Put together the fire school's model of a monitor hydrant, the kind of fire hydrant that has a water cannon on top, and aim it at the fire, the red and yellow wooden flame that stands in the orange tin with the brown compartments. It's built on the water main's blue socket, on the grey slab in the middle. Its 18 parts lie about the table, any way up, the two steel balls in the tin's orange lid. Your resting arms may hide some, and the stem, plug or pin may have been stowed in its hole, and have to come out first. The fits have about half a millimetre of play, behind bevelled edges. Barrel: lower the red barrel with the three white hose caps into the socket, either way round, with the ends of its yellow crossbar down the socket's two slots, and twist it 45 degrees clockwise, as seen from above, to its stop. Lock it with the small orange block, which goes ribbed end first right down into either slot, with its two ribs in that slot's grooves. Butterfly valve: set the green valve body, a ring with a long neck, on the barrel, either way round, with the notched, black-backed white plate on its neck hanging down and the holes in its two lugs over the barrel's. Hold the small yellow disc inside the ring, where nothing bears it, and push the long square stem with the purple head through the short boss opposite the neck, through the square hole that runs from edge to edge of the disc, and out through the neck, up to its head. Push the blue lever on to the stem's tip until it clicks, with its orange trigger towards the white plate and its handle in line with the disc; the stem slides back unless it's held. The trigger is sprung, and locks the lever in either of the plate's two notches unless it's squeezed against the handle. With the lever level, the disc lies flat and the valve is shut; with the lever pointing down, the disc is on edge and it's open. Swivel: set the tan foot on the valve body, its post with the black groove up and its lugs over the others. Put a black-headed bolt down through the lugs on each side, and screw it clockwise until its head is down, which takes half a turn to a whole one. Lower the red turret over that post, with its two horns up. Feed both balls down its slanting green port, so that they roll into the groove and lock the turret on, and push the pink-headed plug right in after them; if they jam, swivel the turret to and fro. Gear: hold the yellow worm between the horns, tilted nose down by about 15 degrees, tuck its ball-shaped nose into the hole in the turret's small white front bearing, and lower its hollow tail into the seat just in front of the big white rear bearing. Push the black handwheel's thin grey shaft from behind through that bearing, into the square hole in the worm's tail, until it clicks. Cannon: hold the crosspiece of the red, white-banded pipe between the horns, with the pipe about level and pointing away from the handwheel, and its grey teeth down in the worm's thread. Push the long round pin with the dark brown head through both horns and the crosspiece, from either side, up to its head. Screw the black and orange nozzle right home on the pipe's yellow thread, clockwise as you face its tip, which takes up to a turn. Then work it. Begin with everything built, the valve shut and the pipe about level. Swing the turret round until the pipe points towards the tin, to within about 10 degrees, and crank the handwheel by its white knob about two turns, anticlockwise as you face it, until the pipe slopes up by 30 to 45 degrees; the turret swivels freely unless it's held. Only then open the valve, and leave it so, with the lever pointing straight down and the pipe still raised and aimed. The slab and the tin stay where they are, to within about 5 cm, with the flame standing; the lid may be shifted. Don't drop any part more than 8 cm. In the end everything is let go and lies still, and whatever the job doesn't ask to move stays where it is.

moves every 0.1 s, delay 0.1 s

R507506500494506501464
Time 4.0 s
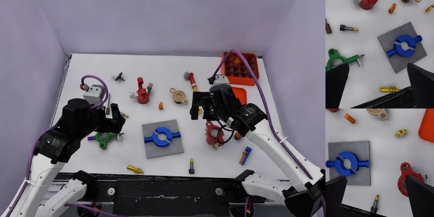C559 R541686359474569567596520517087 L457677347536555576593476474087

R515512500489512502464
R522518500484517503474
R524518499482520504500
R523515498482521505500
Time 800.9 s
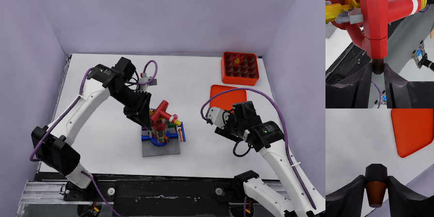C559 R568697347480582554537455581032 L490680340566574484564434460016

R464483503522485513490
R463483503521485515490
R461481503521485516490
R459480503520484517490
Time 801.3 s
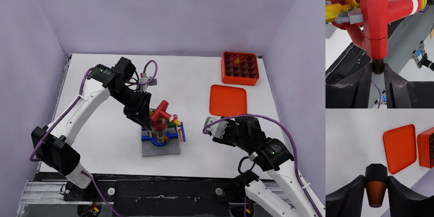C559 R561692344463567565531443576032 L490680340566574484564434460016

R458479502520484518490
R458479501520484520490
R457479500519484521490
R456477499519484523490
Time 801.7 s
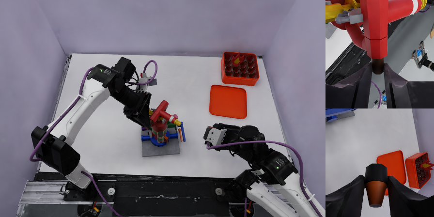C559 R552689342445548568528434569032 L490680340566574484564434460016

R455475498518484524490
R453474497518484525490
R454473496517484526490
R464474498513488521490
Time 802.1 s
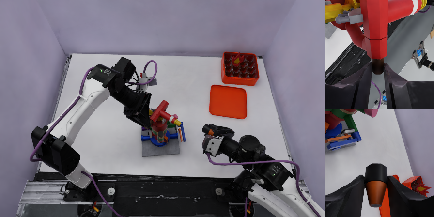C559 R542687340429528564530429564032 L490680340566574484564434460016

R468474498512490520490
R470473497511491519490
R469479496510491518490
R473483497508492516490
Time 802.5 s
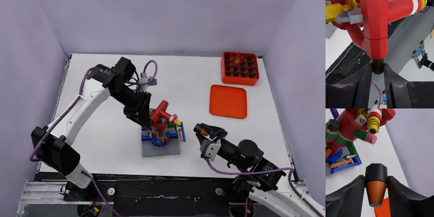C559 R534683338420512558533428561032 L490680340566574484564434460016

R478484500506495513490
R482485500504497511490
R483486499503498509490
R485489500503499508490
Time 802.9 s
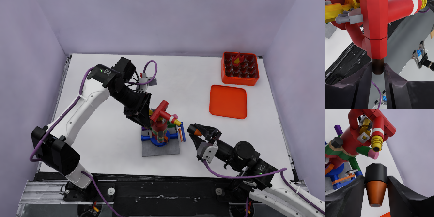C559 R528681337416504554535428560032 L490680340566574484564434460016

R487491501502500507490
R489492502502501507490
R491494502502501506490
R494494502501501506490
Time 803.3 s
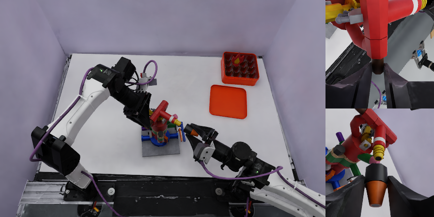C559 R525680336415502553535428560032 L490680340566574484564435460016

R496495503501501506490
R497496502501501506490
R496496502501500505490
R496497501501500505490
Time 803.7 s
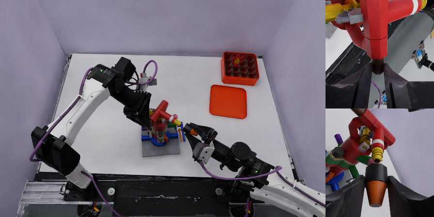C559 R525680337415501553536428559032 L490680340566574484564435460016

R496497501501500504490
R497494500501500504490
R499492500501500504490
R500493500501500503490
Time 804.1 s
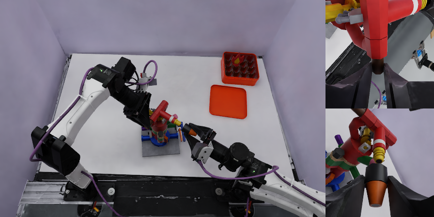C559 R524680337416500554538429559032 L490680340566574484564435460016

R500496500
hold
hold
hold
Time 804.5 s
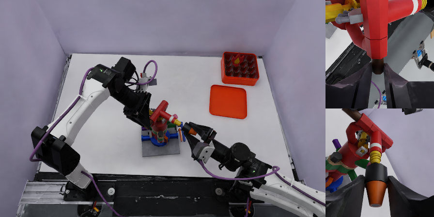C559 R524679337416497553540429559032 L490680340566574484564435460016

hold
hold
hold
hold
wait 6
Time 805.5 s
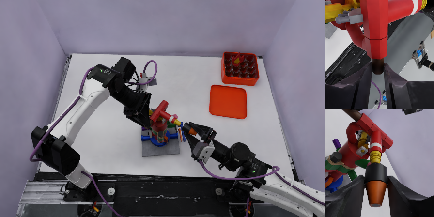C559 R524679337416497553540429559032 L490680340566574484564435460016

hold
hold
hold
hold
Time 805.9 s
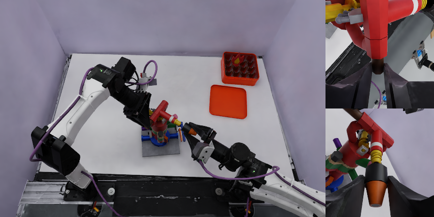C559 R524679337416498553539429559032 L490680340566574484564435460016

hold
hold
hold
hold
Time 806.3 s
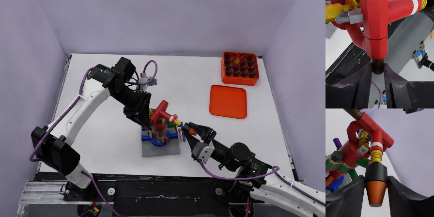C559 R524679337416498553539429559032 L490680340566574484564435460016

hold
hold
hold
hold
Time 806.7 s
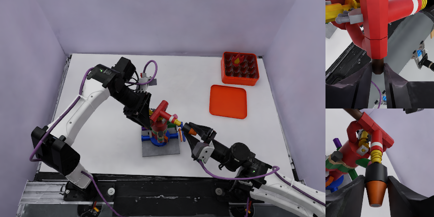C559 R524679337416498553539429559032 L490680340566574484564435460016

hold
hold
hold
hold
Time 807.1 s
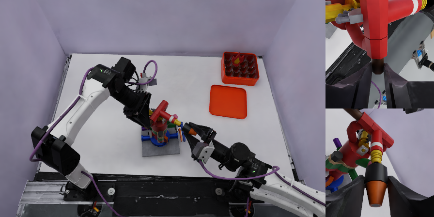C559 R524679337416498553539429559032 L490680340566574484564435460016

hold
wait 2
R500498501506501497490
R501497502512501494490
R500497502515501492490
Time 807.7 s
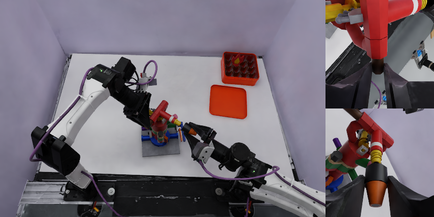C559 R524679337416498554539428558032 L490680340565574484564435460016

R499498501516501491490
R498499500515501491490
R497501500515501491490
R497501501515501491490
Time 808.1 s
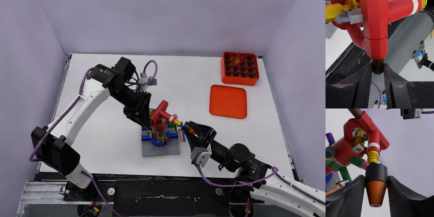C559 R524678337416497554533418547032 L490680340565574484564435460016

R498502502515502491490
R498501502515502491490
R498500501515501491490
R498500501515501491490
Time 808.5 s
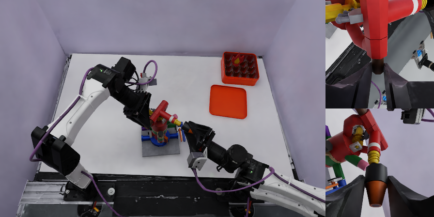C559 R523679338416498554525410535032 L490680340565574484564435460016

R498500501515501491490
R497501500515501491490
R497501500515501491490
R497501500515501491490
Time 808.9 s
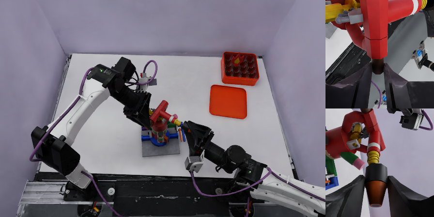C559 R523679338416498554517404523032 L490680340565574484564435460016

R498500500516501492490
R497500500515501492490
R497500500515501492490
R497500500513500492490
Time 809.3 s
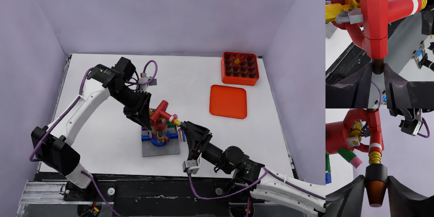C559 R522679338416498554508401510032 L490680340565574484564435460016

R498502499512500493490
R499502499508500495490
R499502499505500497490
R498501499503500499490
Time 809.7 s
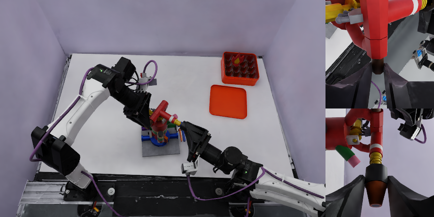C559 R522680338416499555502400500032 L490680340565574484564435460016

R498501499
R498501499
hold
hold
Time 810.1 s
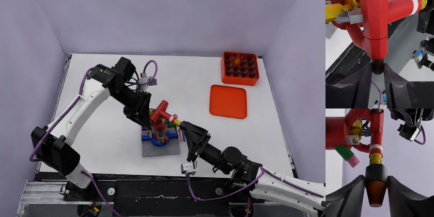C559 R521680338416499555501400499032 L490680340565574484564435460016

hold
hold
hold
hold
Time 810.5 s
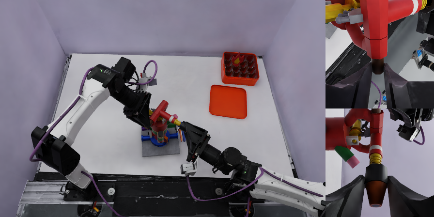C559 R521680338416498555501400498032 L490680340565574484564435460016

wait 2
R500503500
R500504500
R500504500
hold
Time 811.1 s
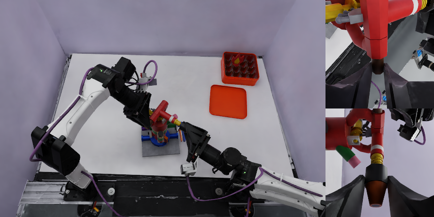C559 R521681338416498555501400498032 L490680340565574484564435460016

hold
hold
hold
hold
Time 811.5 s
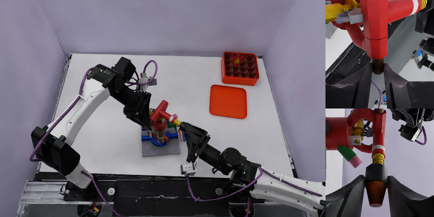C559 R521681338416498555501400498032 L490680340565574484564435460016

hold
R499498501500501501490
R498497502
R496497502
R496496503
R496494503
R496493503
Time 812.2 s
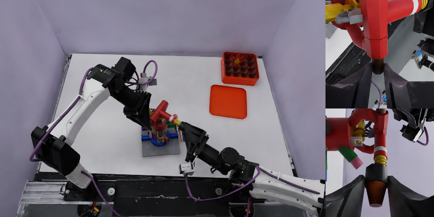C559 R520681338417498555501400498032 L490680340565574484564435460016

R495494503
R493497503
R494500503
R495502502
